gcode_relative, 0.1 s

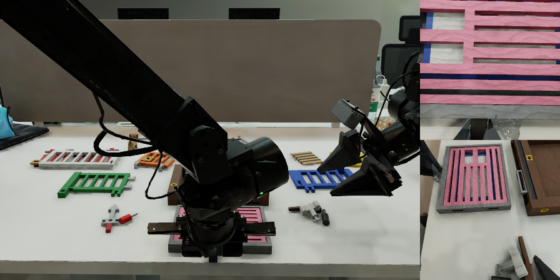R 300 -183 95, 7 82 -57, 100 -9 -1, 90. L 220 10 14, 54 -2 -84, -3 -100 1, 13. Camera -228 17 343, 95 0 -32, 0 -100 0

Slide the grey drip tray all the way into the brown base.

T2 G91 G1 X3.5 Y0.1 Z0.1 A0.0 B0.0 C0.0 S0.0
